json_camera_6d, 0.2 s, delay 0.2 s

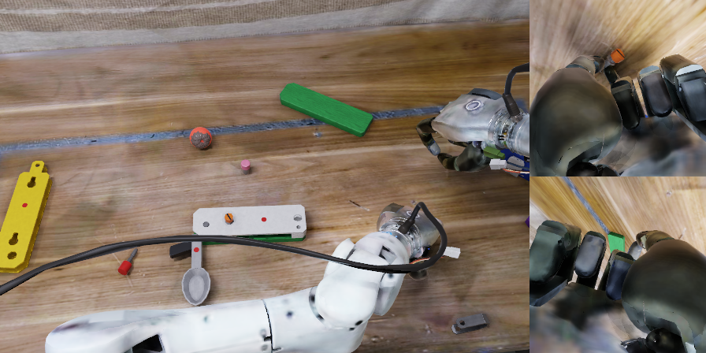R 271 -33 926, -10 40 91, 42 85 -33, 0, tips -3 -155 237, -5 -159 236, 5 -144 145, 30 -140 147, 46 -147 132. L 262 142 967, 16 59 79, 20 -81 56, 4, tips -40 157 228, -40 170 226, -22 150 141, 1 149 140, 15 160 128. Camera 881, 0 -57 -82
{"right": {"position": [0.271, -0.033, 0.926], "rotation": [0.902, -0.350, 0.252, 0.419, 0.847, -0.327], "gripper": 0.000, "thumb": [-0.003, -0.155, 0.237], "index": [-0.005, -0.159, 0.236], "middle": [0.005, -0.144, 0.145], "ring": [0.030, -0.140, 0.147], "little": [0.046, -0.147, 0.132]}, "left": {"position": [0.262, 0.142, 0.967], "rotation": [-0.968, -0.068, 0.241, 0.195, -0.807, 0.557], "gripper": 0.004, "thumb": [-0.040, 0.157, 0.228], "index": [-0.040, 0.170, 0.226], "middle": [-0.022, 0.150, 0.141], "ring": [0.001, 0.149, 0.140], "little": [0.015, 0.160, 0.128]}}

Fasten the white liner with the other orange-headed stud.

{"right": {"position": [0.271, -0.033, 0.926], "rotation": [0.902, -0.349, 0.253, 0.420, 0.847, -0.327], "gripper": 0.000, "thumb": [-0.003, -0.155, 0.237], "index": [-0.005, -0.159, 0.236], "middle": [0.005, -0.144, 0.145], "ring": [0.030, -0.140, 0.147], "little": [0.046, -0.147, 0.132]}, "left": {"position": [0.262, 0.126, 0.942], "rotation": [-0.968, -0.072, 0.240, 0.198, -0.807, 0.557], "gripper": 0.000, "thumb": [-0.040, 0.157, 0.228], "index": [-0.040, 0.170, 0.226], "middle": [-0.022, 0.150, 0.141], "ring": [0.001, 0.149, 0.140], "little": [0.015, 0.160, 0.128]}}
